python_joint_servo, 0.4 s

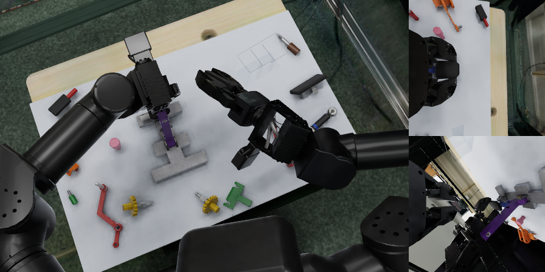R joints -44 -70 76 -139 85 30 40, 485 -123 204, 90 35 -27, -10 76 65, 15. L joints -88 19 -95 -78 152 27 71, 527 4 71, 26 0 -97, -2 -100 0, 54. Camera 131 40 1046, 25 -12 -96, -39 -92 1
right.servo_j([-0.768, -1.215, 1.322, -2.429, 1.481, 0.519, 0.704])
right.gripper.move(0.015)
left.servo_j([-1.536, 0.327, -1.664, -1.353, 2.654, 0.469, 1.238])
left.gripper.move(0.054)

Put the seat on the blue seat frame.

left.servo_j([-1.526, 0.358, -1.661, -1.431, 2.656, 0.428, 1.262])
left.gripper.move(0.013)
